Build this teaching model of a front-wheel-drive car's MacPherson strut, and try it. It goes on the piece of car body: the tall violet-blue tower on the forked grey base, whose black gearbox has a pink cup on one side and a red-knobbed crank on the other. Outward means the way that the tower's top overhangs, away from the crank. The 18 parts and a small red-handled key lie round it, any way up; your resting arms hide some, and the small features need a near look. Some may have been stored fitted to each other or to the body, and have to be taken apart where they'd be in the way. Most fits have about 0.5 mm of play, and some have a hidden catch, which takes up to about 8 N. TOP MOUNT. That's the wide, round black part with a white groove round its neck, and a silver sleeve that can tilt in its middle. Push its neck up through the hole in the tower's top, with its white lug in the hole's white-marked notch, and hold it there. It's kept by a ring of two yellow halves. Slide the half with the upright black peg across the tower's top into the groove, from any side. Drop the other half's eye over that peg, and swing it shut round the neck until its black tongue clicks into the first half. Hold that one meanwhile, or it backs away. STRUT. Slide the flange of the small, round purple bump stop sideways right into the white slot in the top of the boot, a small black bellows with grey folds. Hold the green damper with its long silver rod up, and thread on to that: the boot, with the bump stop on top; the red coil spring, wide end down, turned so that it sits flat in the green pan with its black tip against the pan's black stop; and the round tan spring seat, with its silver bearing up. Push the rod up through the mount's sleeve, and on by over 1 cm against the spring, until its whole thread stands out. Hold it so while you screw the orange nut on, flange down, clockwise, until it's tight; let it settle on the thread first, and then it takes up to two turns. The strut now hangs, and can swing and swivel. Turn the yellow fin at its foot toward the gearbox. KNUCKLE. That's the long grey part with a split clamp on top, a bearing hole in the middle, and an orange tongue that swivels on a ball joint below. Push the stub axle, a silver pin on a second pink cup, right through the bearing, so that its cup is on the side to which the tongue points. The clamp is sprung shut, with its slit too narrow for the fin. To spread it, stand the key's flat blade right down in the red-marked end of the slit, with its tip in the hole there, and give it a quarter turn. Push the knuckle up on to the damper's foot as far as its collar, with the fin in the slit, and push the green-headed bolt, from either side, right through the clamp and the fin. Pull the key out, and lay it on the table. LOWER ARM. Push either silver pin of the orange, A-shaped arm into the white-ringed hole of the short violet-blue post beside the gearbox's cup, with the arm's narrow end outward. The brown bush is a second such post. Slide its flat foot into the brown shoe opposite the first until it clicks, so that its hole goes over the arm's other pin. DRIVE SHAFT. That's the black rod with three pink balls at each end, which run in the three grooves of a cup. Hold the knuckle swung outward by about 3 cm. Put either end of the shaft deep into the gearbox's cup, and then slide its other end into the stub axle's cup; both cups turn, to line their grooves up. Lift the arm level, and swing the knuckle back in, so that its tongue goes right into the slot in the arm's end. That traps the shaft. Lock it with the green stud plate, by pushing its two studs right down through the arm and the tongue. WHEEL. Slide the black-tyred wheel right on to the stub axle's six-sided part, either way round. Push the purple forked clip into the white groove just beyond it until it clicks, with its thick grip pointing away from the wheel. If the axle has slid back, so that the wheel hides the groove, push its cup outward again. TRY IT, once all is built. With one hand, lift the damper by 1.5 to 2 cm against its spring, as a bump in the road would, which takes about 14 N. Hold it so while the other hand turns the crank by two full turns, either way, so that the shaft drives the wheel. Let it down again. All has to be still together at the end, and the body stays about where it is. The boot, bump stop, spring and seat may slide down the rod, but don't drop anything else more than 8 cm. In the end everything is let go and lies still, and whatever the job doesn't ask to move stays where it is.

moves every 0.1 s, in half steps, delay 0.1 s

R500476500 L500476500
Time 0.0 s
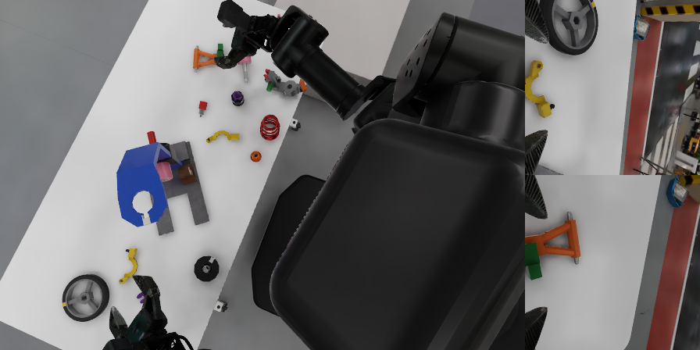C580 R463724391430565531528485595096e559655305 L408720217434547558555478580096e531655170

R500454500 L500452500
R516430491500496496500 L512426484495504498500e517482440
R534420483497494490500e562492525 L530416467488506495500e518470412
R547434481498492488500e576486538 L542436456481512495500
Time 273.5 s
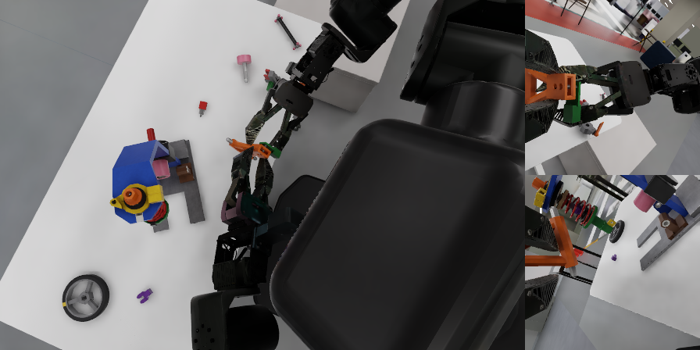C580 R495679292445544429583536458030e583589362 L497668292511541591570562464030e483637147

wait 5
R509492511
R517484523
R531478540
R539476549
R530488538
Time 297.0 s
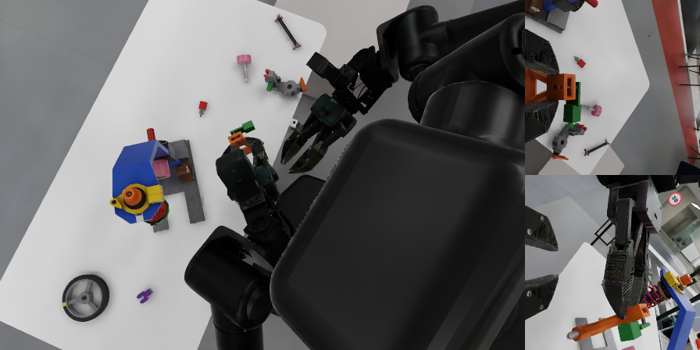C580 R511673284435536433458557571030e624599326 L487670297477560576590484540030e497653172

R481474540518508513500e517492472
R483476539518508513500
R477470549525508516500
R479474541518506513500
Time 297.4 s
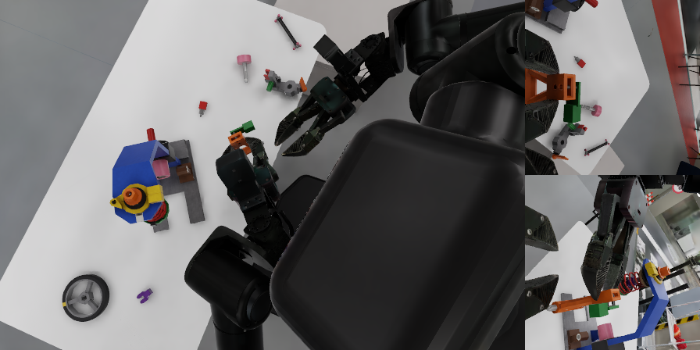C580 R507668294428539442457541581030e627597321 L487670297477560576590484540030e497653172

R484478534515506510500
R484478534517506511500
R485478531516506512500
R486482524512504509500
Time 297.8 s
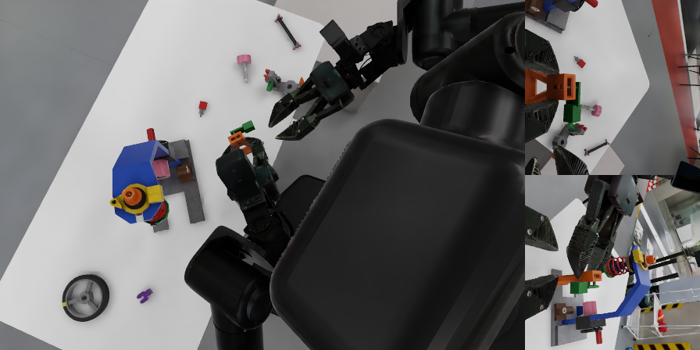C580 R504663301423540450458527587030e629596318 L487670297477560576590484540030e497653172

R489488517508502507500
R492488514507502505500
R492488514507502505500
R492488511507502505500
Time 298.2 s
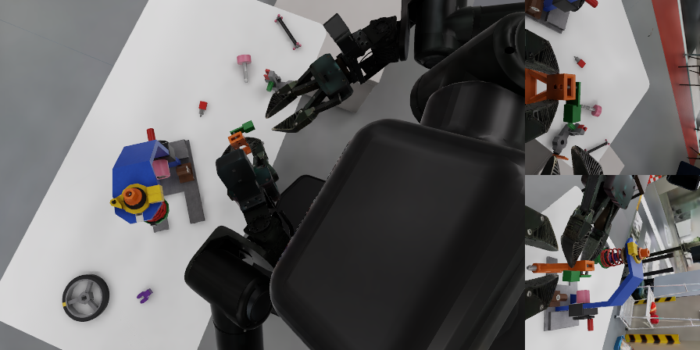C580 R503662305420539454459521589030e629596316 L487670297477560576590484540030e497653172

R492490511506502506500
R492490511506502506500
R493492513506502503500
R493494508
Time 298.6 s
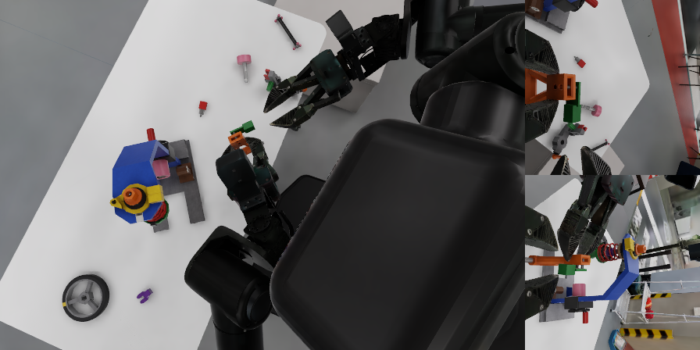C580 R502660308418539457460516590030e630596315 L487670297477560576590484540030e497653172

R496496500
R497496499
R497496499
hold
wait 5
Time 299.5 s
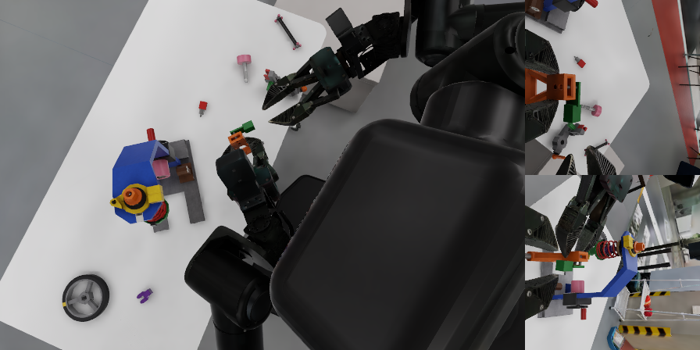C580 R501659308418539458460514591030e630596315 L487670297477560576590484540030e497653172

R492506498494502501500
R484514495488504500500
R477518492488506500500
R476516490491504500500
R480514488493502499500
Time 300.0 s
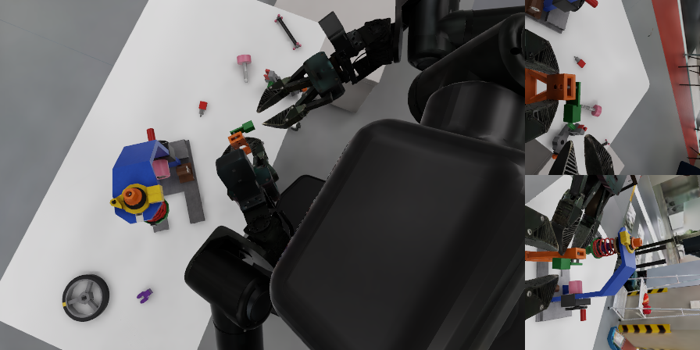C580 R497662307417536458463520591030e628600317 L487670297477560576590484540030e497653172

R485510494
R488506495
R488508495
R489508492
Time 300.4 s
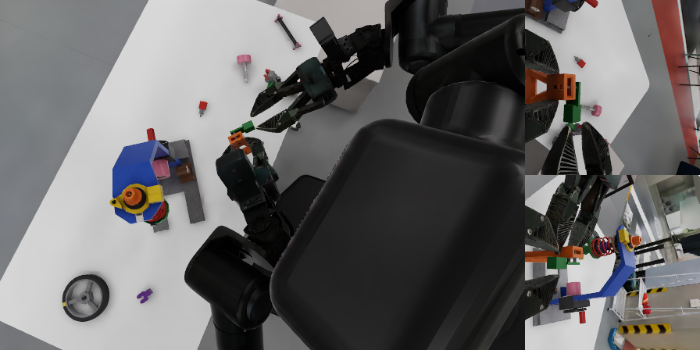C580 R494663306416536458464522591030e626603319 L487670297477560576590484540030e497653172

R490506494
R491506496
R491506496
R495506496
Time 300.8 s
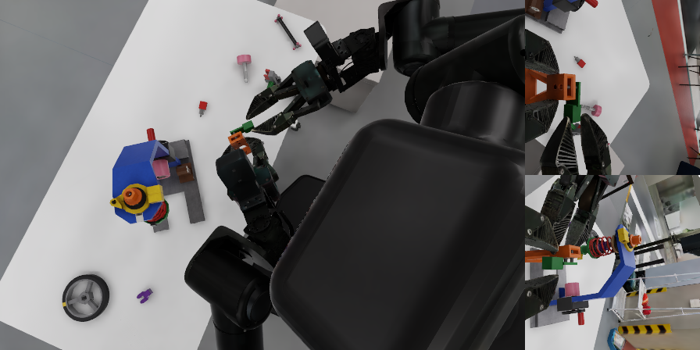C580 R492664305416535458464522591030e625605320 L487670297477560576590484540030e497653172

R499504498
R500504500497500499470
R501504502499500498470
R502502499500500500479
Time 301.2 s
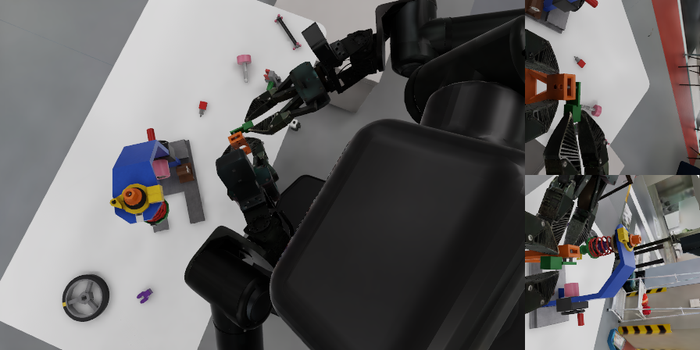C580 R491664305416535458464523590018e624606321 L487670297477560576590484540030e497653172

R502502499500500500485
R502502499500500500485
R502502499500500500485
R502500499
R500500500
R500500500
hold
R498502505
R498502508
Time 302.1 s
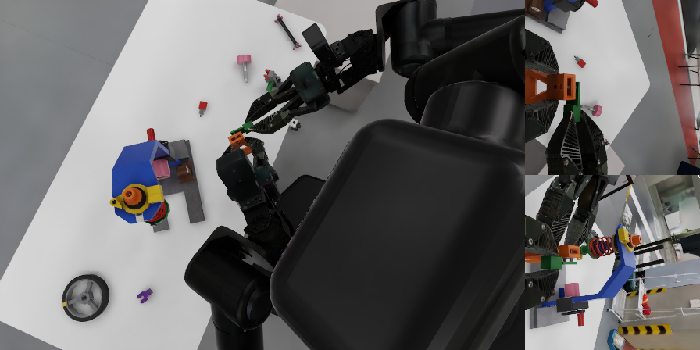C580 R492665304416535458464522590016e624606321 L487670297477560576590484540030e497653172

R494502515
R493504520
R493504520
R493504524
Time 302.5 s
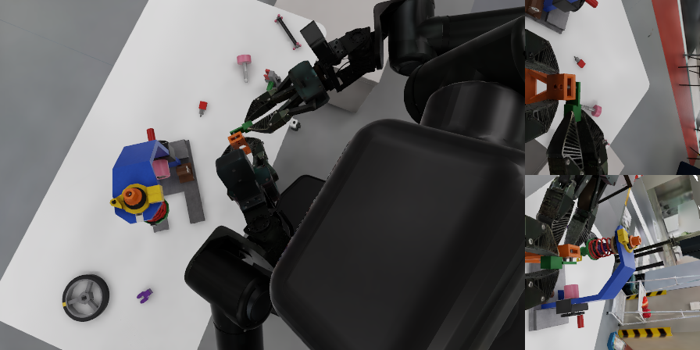C580 R491665305417534456462524590016e624606322 L487670297477560576590484540030e497653173

R491506530
R490506531
R491506533503506498490
R494504522
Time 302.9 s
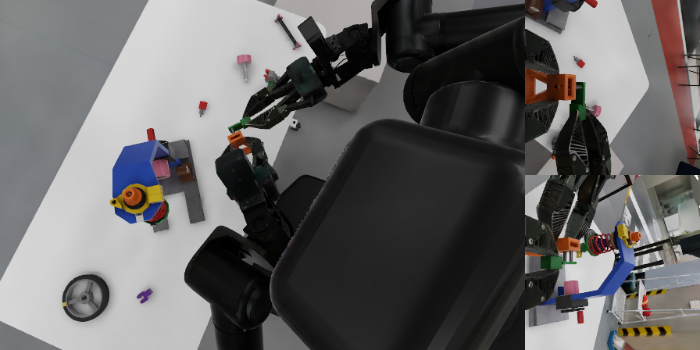C580 R490665308417535457464524590016e623607323 L487670298477560576590484540030e497653173

R493498508
R494498506
R497496504
R497496502
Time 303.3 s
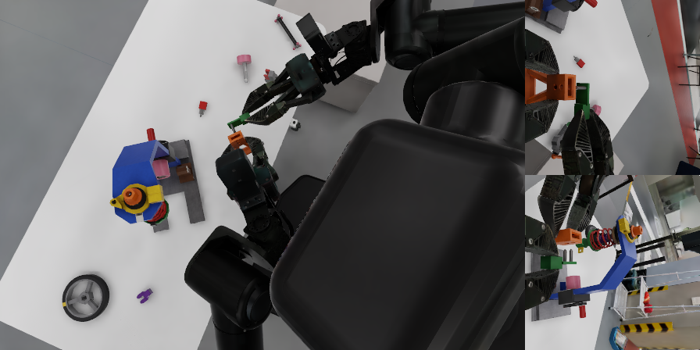C580 R490666310417536458464523591016e622607324 L487670297477560576590484540030e497653172

R497496502
R497496502
R498496501
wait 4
R490504524 L509514491497500490490
R480508546 L517526481495498482490
R485506536 L517542470493496474490
R495502512 L525550463493496467490
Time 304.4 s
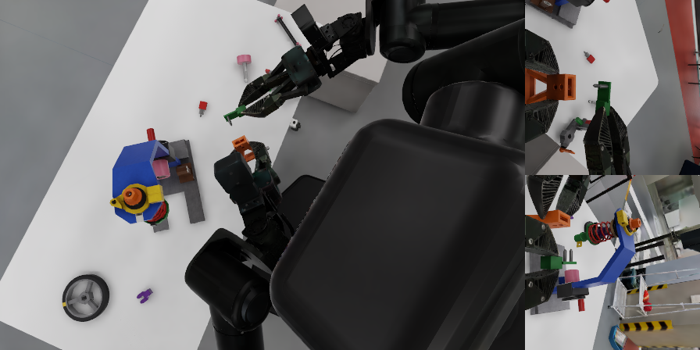C580 R487666315416536458465523591016e620609326 L491674295483564575589477540030e499653171

L511536475496496480490
L513534474495496478490
L524542466494496469490
L521550456492492465490
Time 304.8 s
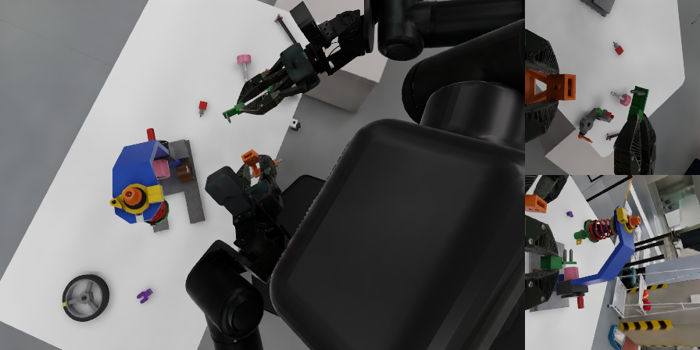C580 R487666316416536458465523591016e620609327 L496682289495569572582462543030e502653165

L521544456493490463490
L520538457494490464490
L518536458494488464490
L515532457494488464490
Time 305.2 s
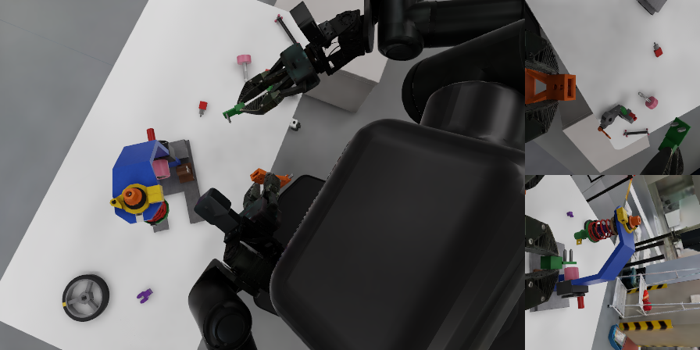C580 R487666316416536458464523591016e620609327 L502690280510572569566444549030e506651158

L511530457494486464490
L504526459495484466490
L504524459495484466490
L502522458495482466490
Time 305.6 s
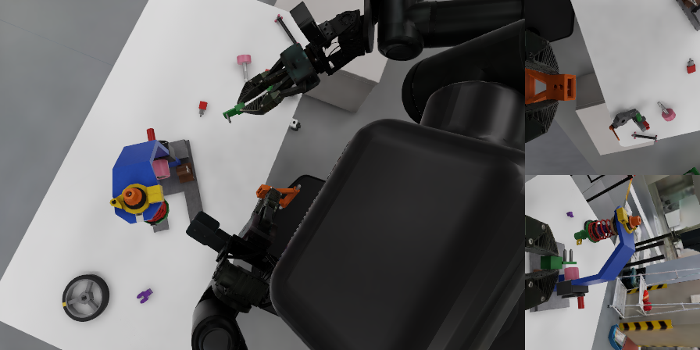C580 R487667316416536458464523591016e620609327 L505695272522570568545430556030e510648151

L497520458496480468490
L493518458494480469490
L490516457494478469490
L483516457495476471490
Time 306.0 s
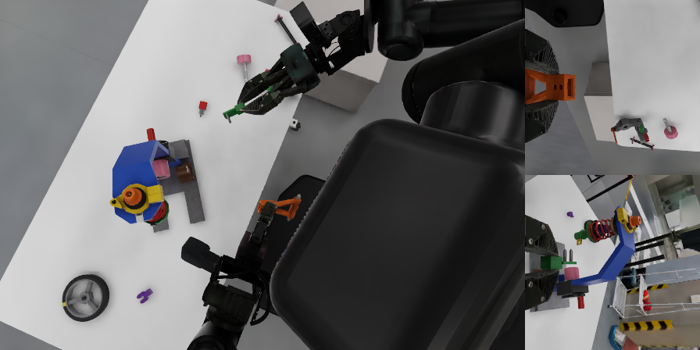C580 R487667316416536458464523591016e620609327 L505698264530565570519424563030e513645144

L480516456495476471490
L474514457496476472490
L471512456496476472490
L467514452494474473490
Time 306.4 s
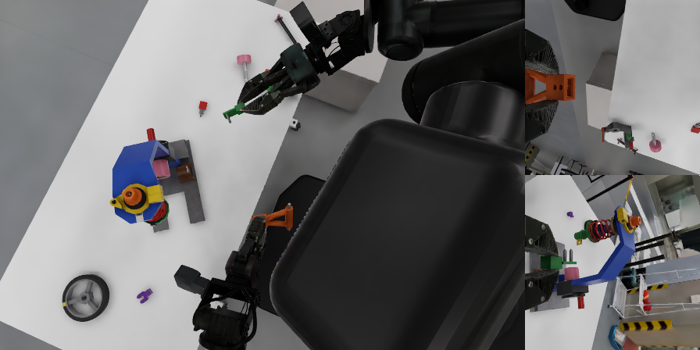C580 R487667316416536458464523591016e620609327 L501699256531560574491425565030e515641138

L462516452495472475490
L457514451495470475490
L453514448494470476490
L450514448495470478490
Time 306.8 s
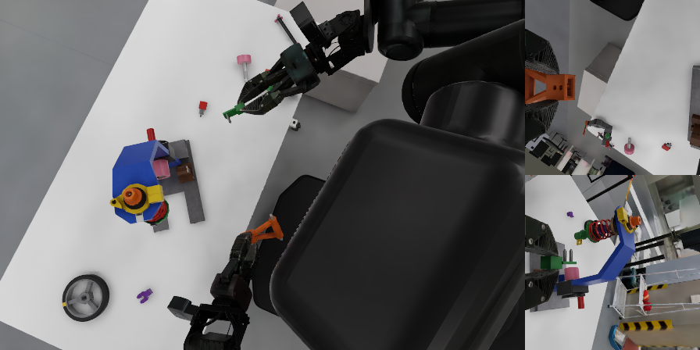C580 R487667316416536458464523591016e620609327 L494701247527556578464431562030e517636133

L448514447495470478490
L466512464496482489490
L466512464495482491490
L456508458497476486490
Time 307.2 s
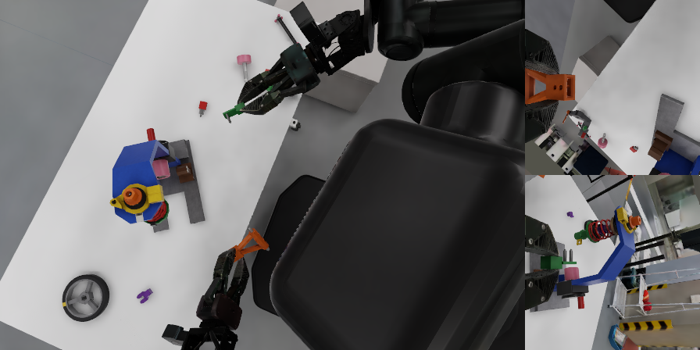C580 R487667316416536458464523591016e620609327 L485703238521555581445438556030e519632129

L460512461496480489490
L456512463495480491490
L447512458495474487490
L457514464494478490490
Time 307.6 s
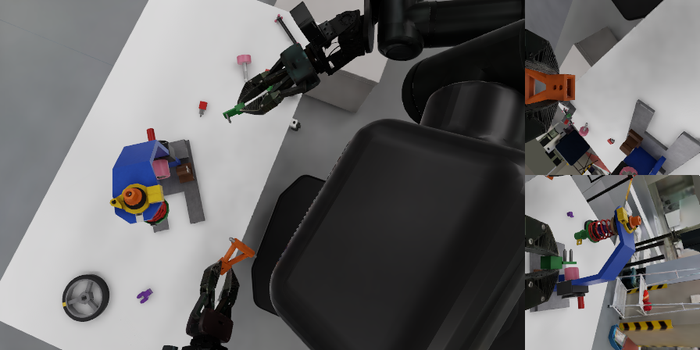C580 R487667316416536458464523591016e620609327 L476705230513555582431445548030e520630128

L456520470495478491490
L444522469495472491490
L454518475496478493490
L456520486496476493490
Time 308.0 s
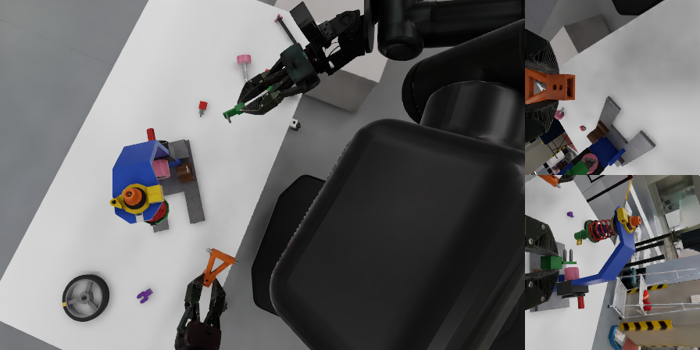C580 R487667316416536458464523591016e620609327 L467709224503558581420452537030e521630127

L440530487494470490490
L458518494496478493490
L457522510497478495490
L451534523497472490490e520546548
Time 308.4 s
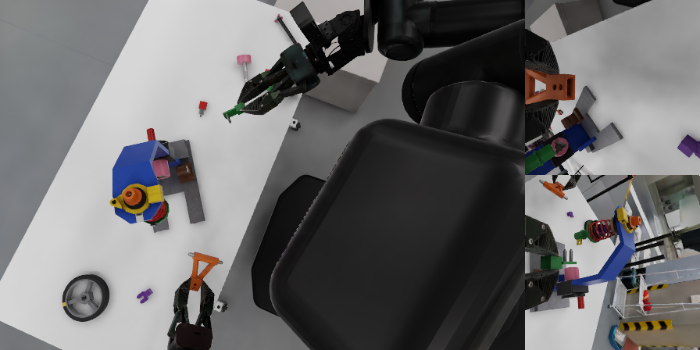C580 R487667316416536458464523591016e620609327 L458714221493561579412459524030e523633130

L464524522501480493490e520540544
L467518535502480492490
L460530543498474488490
L471522546499480489490
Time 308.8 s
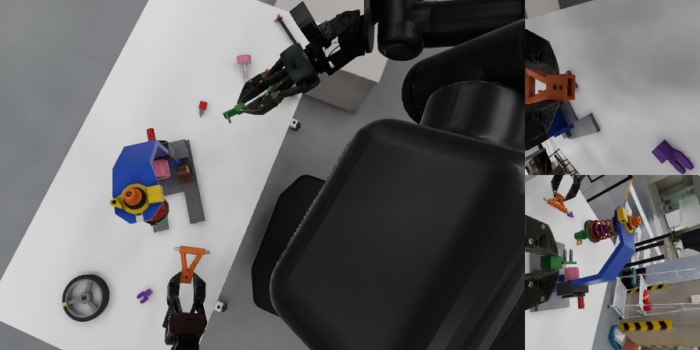C580 R487667316416536458464523591016e620609327 L450721226484564575406466509030e526640139

L476514555503482489490
L475518562503478485490e506542568
L481514561504482486490e506536565
L483504564506484485490
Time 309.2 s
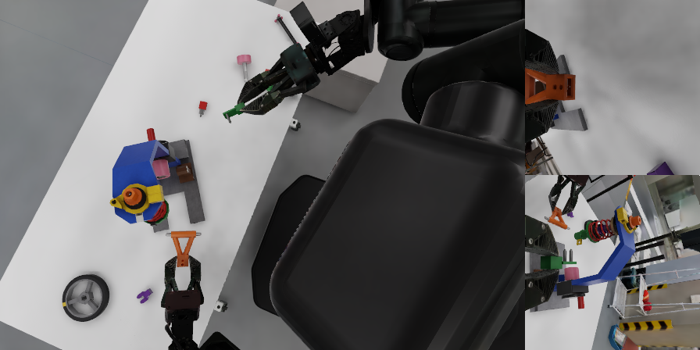C580 R487667316416536458464523591016e620609327 L446726236480566573403476495030e527647150

L487504567505484481490
L488498578506486483490
L491494578507488484490
L494494579507488484490
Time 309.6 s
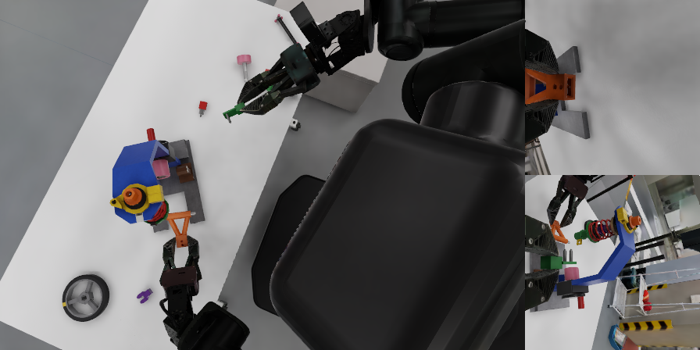C580 R487667316416536458464523591016e620609327 L444728249481566573402489484030e526653161

L495496574507490484490e474514540
L495494549504494491490e474506515
L492506534501498497490
L493514533
